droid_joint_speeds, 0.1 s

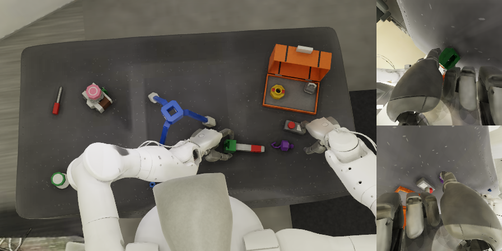R joints 68 -92 -4 105 -102 11 -1, 352 -404 62, -11 6 -99, -99 10 11, 52, tips -53 -67 198, -50 -127 197, -23 -77 97, -4 -81 91, 15 -88 82. L joints 86 -11 -41 89 -54 -35 -15, 363 -142 25, -16 -60 -78, 98 -19 -5, 51, tips -49 68 200, -47 129 199, -21 75 100, -1 76 94, 18 83 84. Camera 75 26 1538, 24 -2 -97, -10 -100 0

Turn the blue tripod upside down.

[0.00, 0.00, 0.00, 0.00, 0.00, 0.00, 0.00, 0.44, 0.000, 0.000, 0.000, 0.000, 0.000, 0.000, 0.000, 0.000, 0.000, 0.000, 0.000, 0.000, 0.000, 0.000, 0.000, 0.12, -0.13, 0.00, 0.19, 0.00, 0.01, -0.01, 0.46, 0.000, 0.000, 0.000, 0.000, 0.000, 0.000, 0.000, 0.000, 0.000, 0.000, 0.000, 0.000, 0.000, 0.000, 0.000]
